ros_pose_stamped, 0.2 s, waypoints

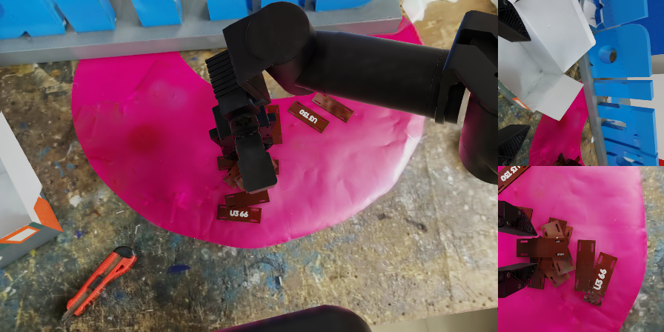R 425 -31 35, 0 -3 -100, -12 99 -3, 38. L 262 446 297, 75 -31 -58, -38 -93 1, 103. Camera 148 -23 850, 29 -1 -96, -14 -99 -4
right_pose: {position: {x: 0.4253, y: -0.0309, z: 0.0348}, orientation: {x: 0.059, y: -0.998, z: 0.014, w: 0.001}}
right_gripper: {position: 0.0383}
left_pose: {position: {x: 0.2620, y: 0.4456, z: 0.2966}, orientation: {x: 0.873, y: -0.169, z: 0.447, w: 0.093}}
left_gripper: {position: 0.1030}

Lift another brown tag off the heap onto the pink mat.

right_pose: {position: {x: 0.4287, y: -0.0321, z: 0.0280}, orientation: {x: 0.059, y: -0.998, z: 0.014, w: -0.001}}
right_gripper: {position: 0.0395}
